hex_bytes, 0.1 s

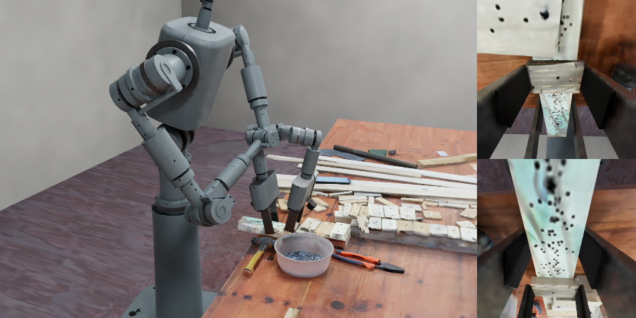R 112 843 1652, 20 98 -9, 38 0 92, 46. L 177 818 1624, -20 98 8, -40 0 -92, 56. Base. Camera 868, 0 34 94, 100 0 0

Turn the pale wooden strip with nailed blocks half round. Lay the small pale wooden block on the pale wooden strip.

800800800800800800FC38067FC7DF7F38087FC707800800800
